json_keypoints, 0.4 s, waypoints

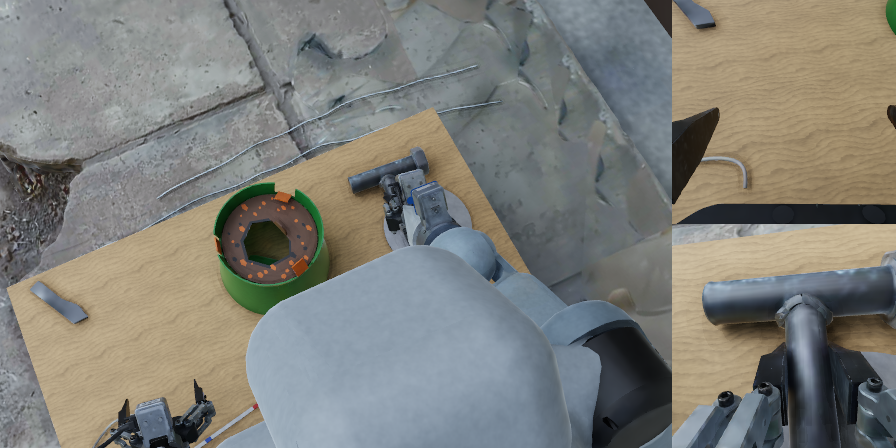R 446 -267 166, 70 -5 -71, -8 -100 0, 25. L 288 206 223, 78 -13 -61, -16 -99 1, 101. Camera -29 67 1481, 33 -16 -93, -43 -90 0
{"right": {"points": [361.5, -261.0, 250.8, 447.8, -244.9, 165.9, 444.3, -290.0, 165.8]}, "left": {"points": [193.8, 222.0, 295.4, 278.5, 146.4, 223.5, 297.4, 266.3, 222.0]}}

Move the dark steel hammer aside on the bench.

{"right": {"points": [363.5, -265.1, 303.3, 447.6, -253.8, 217.9, 447.9, -273.8, 217.9]}}
